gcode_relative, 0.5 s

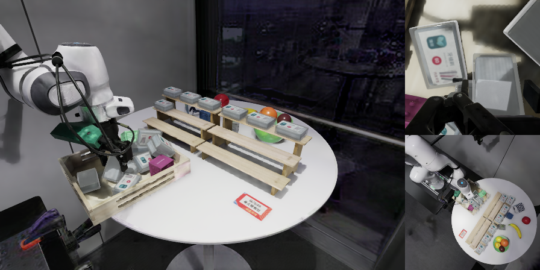R 383 91 45, 4 3 -100, -41 91 1, 64. Camera 200 -490 453, 60 64 -49, 73 -69 -1

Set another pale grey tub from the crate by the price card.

G91 G1 X0.1 Y0.5 Z-0.2 A0.0 B0.0 C0.0 S64.4
